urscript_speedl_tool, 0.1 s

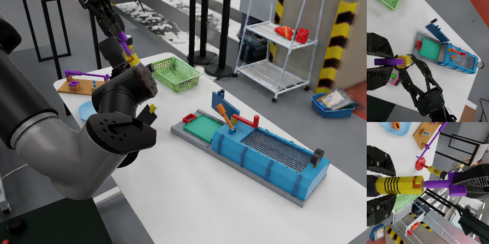R -133 502 952, 1 33 94, 87 -47 16, 35. L -196 401 991, 51 81 -30, -47 -4 -88, 13. Camera 722, 0 59 81, 100 0 0

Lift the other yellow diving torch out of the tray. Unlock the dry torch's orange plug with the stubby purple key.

speedl(in_tool([0.002, 0.003, -0.001, 0.00, 0.00, 0.00]), a=5) # right
rq_move(255) # right
speedl(in_tool([0.000, 0.000, -0.004, 0.06, -0.01, -1.10]), a=5) # left
rq_move(255) # left
